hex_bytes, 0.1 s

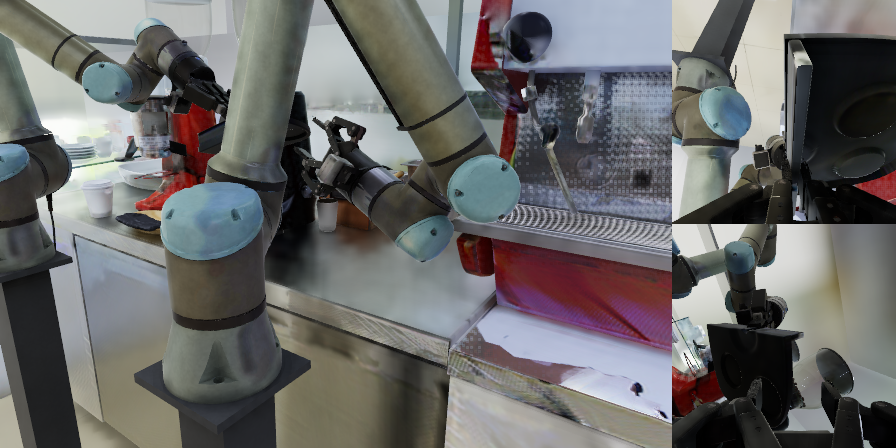R -45 94 871, -58 -38 72, 51 -86 -5, 57. L -198 62 946, 66 52 -54, 57 13 81, 9. Camera 370, 0 28 96, 100 0 0

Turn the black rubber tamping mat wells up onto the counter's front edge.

8067EA7FB7E88089775947AC8088067B580D6C0FFF
